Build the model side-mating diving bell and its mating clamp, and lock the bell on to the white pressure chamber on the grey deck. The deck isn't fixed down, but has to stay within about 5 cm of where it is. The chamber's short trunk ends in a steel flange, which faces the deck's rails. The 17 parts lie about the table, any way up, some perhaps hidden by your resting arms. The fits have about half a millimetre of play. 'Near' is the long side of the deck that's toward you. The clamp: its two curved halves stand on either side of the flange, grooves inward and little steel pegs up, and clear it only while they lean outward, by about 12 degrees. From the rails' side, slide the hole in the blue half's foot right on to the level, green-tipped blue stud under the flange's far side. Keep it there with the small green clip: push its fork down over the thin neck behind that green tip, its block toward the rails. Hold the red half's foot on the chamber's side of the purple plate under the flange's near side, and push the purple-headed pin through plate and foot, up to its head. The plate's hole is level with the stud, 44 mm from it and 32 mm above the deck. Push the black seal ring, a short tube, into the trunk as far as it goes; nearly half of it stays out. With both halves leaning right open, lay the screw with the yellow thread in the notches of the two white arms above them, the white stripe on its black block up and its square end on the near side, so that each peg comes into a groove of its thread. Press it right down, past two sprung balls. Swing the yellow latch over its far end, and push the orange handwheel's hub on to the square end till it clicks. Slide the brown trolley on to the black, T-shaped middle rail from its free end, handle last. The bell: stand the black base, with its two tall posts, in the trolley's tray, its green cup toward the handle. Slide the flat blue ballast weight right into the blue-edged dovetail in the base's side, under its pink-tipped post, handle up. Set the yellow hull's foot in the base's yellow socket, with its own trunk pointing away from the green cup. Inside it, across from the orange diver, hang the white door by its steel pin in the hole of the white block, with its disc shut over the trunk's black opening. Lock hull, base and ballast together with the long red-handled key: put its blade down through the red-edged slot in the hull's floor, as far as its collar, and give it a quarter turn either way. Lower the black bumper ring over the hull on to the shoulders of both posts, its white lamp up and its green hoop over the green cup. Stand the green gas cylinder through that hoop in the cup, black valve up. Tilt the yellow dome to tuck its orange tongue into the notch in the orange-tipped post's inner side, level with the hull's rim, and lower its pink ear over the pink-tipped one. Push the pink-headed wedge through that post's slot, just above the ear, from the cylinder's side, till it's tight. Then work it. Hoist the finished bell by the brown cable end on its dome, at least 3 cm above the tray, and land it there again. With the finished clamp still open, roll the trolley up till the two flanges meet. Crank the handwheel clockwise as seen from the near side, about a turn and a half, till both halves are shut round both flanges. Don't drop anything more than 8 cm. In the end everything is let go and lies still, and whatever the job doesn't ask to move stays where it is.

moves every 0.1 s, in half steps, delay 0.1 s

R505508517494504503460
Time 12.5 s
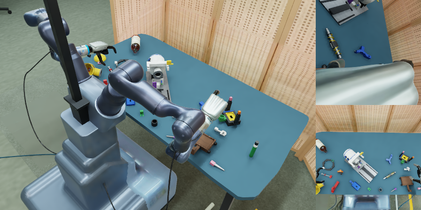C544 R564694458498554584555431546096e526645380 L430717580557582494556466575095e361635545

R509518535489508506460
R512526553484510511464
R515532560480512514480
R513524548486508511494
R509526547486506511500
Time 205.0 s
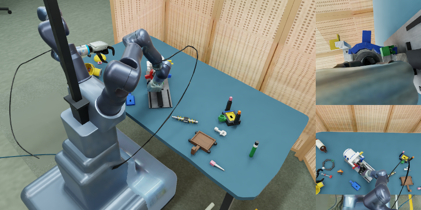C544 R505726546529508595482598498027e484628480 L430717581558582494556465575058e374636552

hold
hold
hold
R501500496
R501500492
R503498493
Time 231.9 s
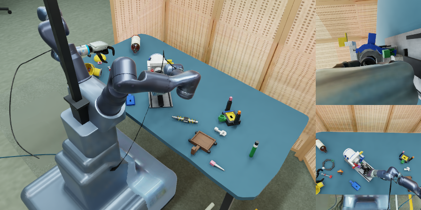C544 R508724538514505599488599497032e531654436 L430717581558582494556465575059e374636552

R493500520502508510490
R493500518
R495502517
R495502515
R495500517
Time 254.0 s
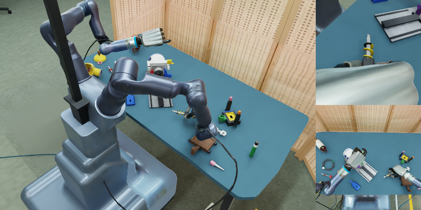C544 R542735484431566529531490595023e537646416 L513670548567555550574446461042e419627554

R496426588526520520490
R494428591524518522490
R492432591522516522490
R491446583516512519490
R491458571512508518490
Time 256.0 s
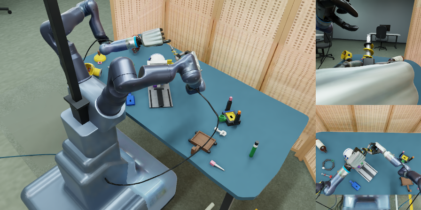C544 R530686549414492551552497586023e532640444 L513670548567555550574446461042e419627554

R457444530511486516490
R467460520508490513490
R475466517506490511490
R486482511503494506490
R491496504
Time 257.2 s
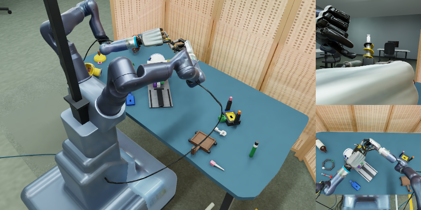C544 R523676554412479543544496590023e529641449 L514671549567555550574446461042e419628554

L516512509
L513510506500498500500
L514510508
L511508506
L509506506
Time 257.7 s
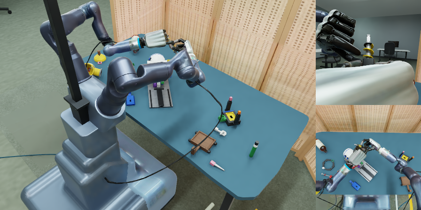C544 R523676554412479543544496590023e529641449 L517673551566555551575446461042e421630553

L509506504
L507506503
L507506503
L509506504
L509506506
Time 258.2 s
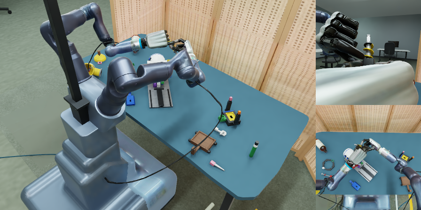C544 R523676554412479543544496590023e529641449 L519674552566555551575446461042e422631553

L509506506
L505504503498498500460
L502502500498498500460
L502500498498500500482
L502500498500500500482
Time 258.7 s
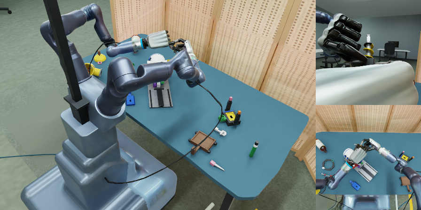C544 R523676554412479543544496590023e529641450 L520675554566556551575446462023e423632552

L502500498500500500482
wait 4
R500500498498496500490
R500498498496492503490
R500500500496494501490
hold
hold
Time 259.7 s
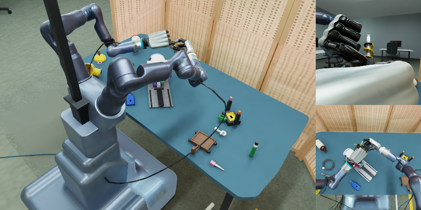C544 R523676554411479540542498591023e528641450 L521675553566556551575446462023e423632552

hold
R500500500500500500522
R500500500500500500522
R500500500500500500517
R500498500500500502505
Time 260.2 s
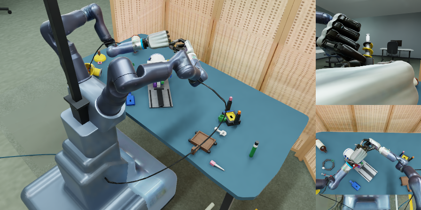C544 R523676554411480540541498591033e528641451 L521675553566556551575446462023e423632552

hold
hold
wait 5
R504500499 L489498506
R507502497 L478496510
R507504495 L470492514
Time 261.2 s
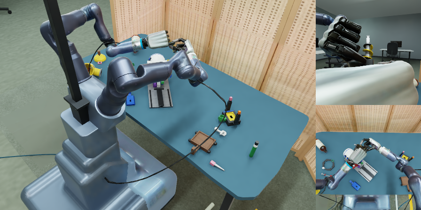C544 R523676554411479540541498591034e528642451 L519675554565556551575446462023e422631553

R507506495 L472490511
R506504497 L476490511
R504504497 L485494507
R504504497 L487496506
R504504497 L487494505
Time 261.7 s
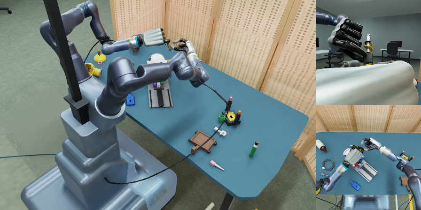C544 R524676554411479540541498591034e528643451 L514674556565556551575446462023e418629554

R504504497 L487494506
R504504497 L487494505
R504504497 L487496505
R502504498 L489494504
R502502498 L493496503
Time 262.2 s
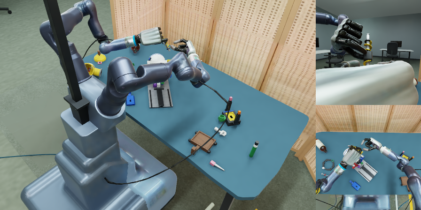C544 R525676553411479540541498591034e528643450 L510673558565556551575446462023e416628555

R502502498
R502504498
hold
hold
hold
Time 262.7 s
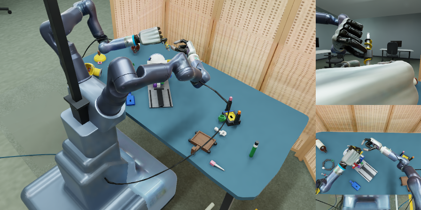C544 R525677553411479540541498591034e528643450 L510673558566556551575446462023e415628555

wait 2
R503502495497502493519 L497496505492496499490
R506504491493502485519 L496490509484494499490
R514500487492506479510 L491482516474490501490
R514500487491508473500 L488480521468488502490
R516500485489508472500 L486480523466486502490
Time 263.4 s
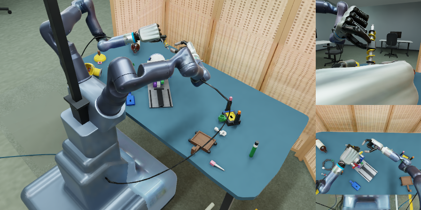C544 R526680550410496543543497590050e531633447 L508670560563564544577441477023e413624556

R519500484488508470500 L486482523466486502490
R516500485486508470500 L490484520465484500490
R512500486484506470500 L493488518467482500490
R512498488484506470500 L496494513467482500490
R510500488484506470500 L500496510467480500490
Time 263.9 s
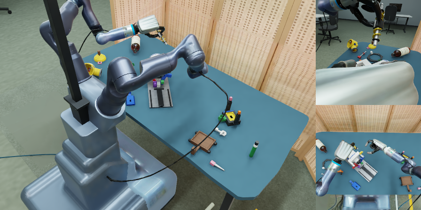C544 R530682545416530546547495588050e533618442 L505667565557576531578438508023e410617556

R506498491485506472500 L503502507467478498490
R504498491483506473500 L507504505469478498490
R504498491483506475500 L509510502469478498490
R504500491481504475500 L510512500469478496490
R504502491481504473500 L510516500471476497490
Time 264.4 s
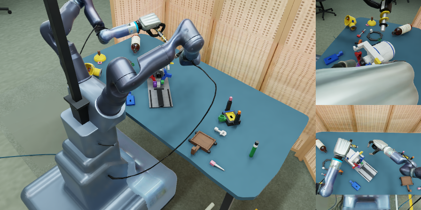C544 R532684542430558542549496587050e528604444 L506668568554582520572443540023e414617555

R502500491483504473500 L512516498471474497490
R504500491483506473500 L513518495471474495490
R507500493481506473500 L513520495471474495490
R507502495481506473500 L511524494471474495490
R507508493481506473500 L509524492473474495490
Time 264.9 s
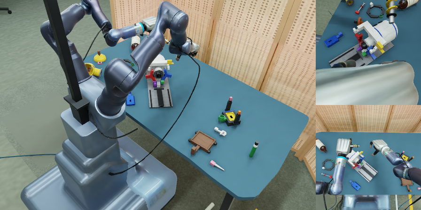C544 R535685539448579533552498586050e515593453 L508672568553584512559454566023e422621553

R506510491484506479500 L506528489473474495490
R507510493487506484500 L506530487472474493490
R507508493490504488500 L503534481474472493490
R503506495490502490500 L500536480476472492490
R502502500495502495500 L497542474476472490490
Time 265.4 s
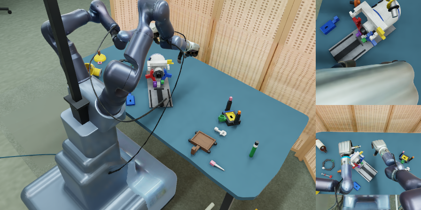C544 R538688536465591523556500583050e500590462 L509680565557582505534470589023e432630548

L493544473475472488490
L490548467477472488490
L488550466480470490490
L487554462480472490490
L489550465482476489490
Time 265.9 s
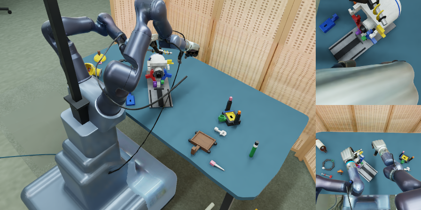C544 R538688536465591523556500583050e498590463 L506692558565576506506487599023e439641540

L492534477489484494490
L495526485491490498490
L498526488493490495490e510506486
L497528486493492495490e510504486
L498522488496496501490
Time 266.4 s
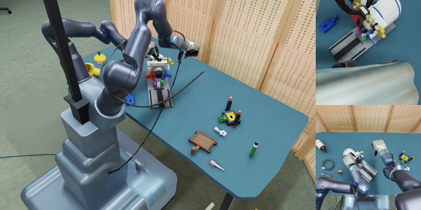C544 R538688537465591523556500583051e498590463 L505700554568573508493495600023e441647535

L501518492
L503516493
L503518495
L502516498
L502516498
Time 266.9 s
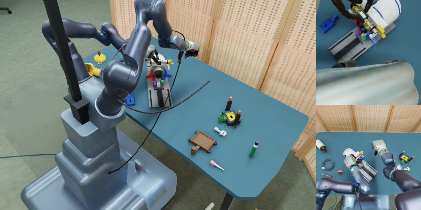C544 R538688537465591523556500583051e498590463 L505703553568573509493495600023e442648534

L502514498e506492499
L502510498e506488501
hold
hold
hold
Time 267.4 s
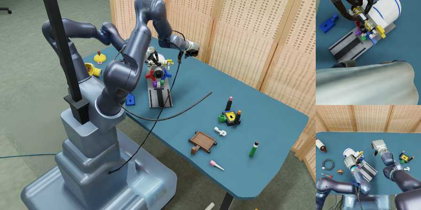C544 R538688537465591523556500583051e498590463 L505705553568573508493495600023e443648533

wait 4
L500500498502500500490
L497500496506498497490
L497506496
L498510498
L500508500e506490499
L500508498e508488499
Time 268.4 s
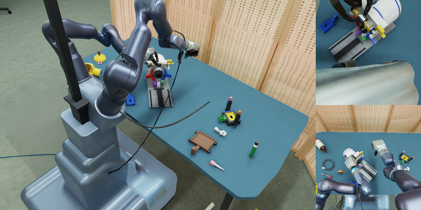C544 R538688537465591523556500583051e498590463 L504706553569572511492493599023e443649532

L500504500
L500504500
L500504500
L500506500
L500508498
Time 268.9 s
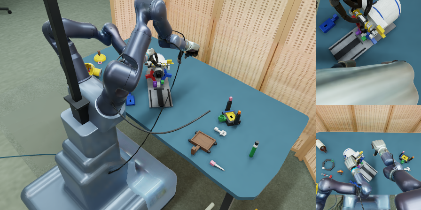C544 R538688537465591523556500583051e498590463 L504707553569572511492493599023e444648532

L500506498e508490499
L500510500e507488497
L500512502
L500510500
L500508498
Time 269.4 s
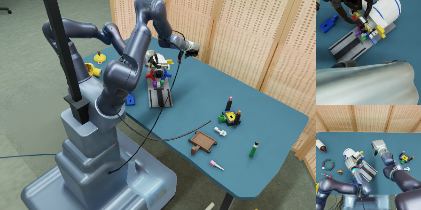C544 R538688537465591523556500583051e498590463 L504710553569572511492493599023e445647531

L497506496500502500490
L497506496
L497506496
L497508496e507492495
L497510496498496500490e511490492
